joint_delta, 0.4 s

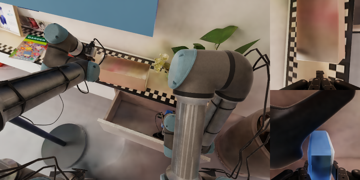R joints 87 -40 152 -225 -98 18, 384 -230 134, 40 -16 -90, 39 92 0, 47. L joints 73 -76 112 -153 -92 -91, 641 239 413, 42 -16 -89, -86 24 -45, 0. Camera 66 -3 1018, 52 -1 -85, 0 -100 1

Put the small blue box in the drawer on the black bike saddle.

R500506499495500500461 L500500500500500500501
